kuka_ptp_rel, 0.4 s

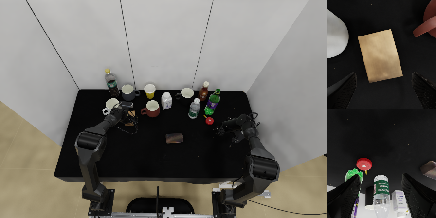R joints -9 96 -62 25 48 116, 359 -302 134, 30 27 -91, -63 77 2, 64. L joints -12 111 -71 2 32 -5, 427 227 61, 33 -5 -94, -14 -99 1, 87. Camera -98 15 1064, 52 0 -85, 3 -100 2

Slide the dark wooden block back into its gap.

R: GRIP(64.4)
L: PTP_REL {A1 -3.26, A2 -2.36, A3 2.81, A4 -11.66, A5 -0.78, A6 21.44}
L: GRIP(81.8)
